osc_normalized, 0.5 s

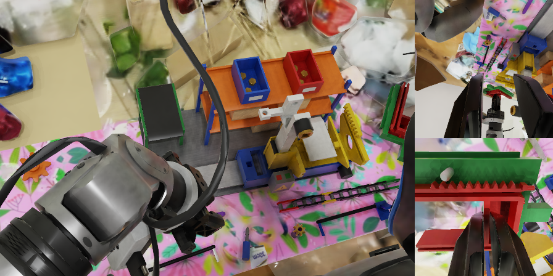R 248 -281 101, -7 -3 -100, -77 64 4, 5. L 159 98 212, -4 -52 -85, 97 18 -16, 27. Camera 20 194 715, 40 -21 -89, -28 -95 10

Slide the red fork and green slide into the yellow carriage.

[0.095, 0.010, -0.116, 0.001, -0.006, 0.100, 1.00, 0.000, 0.000, 0.000, 0.000, 0.000, 0.000, 0.31]
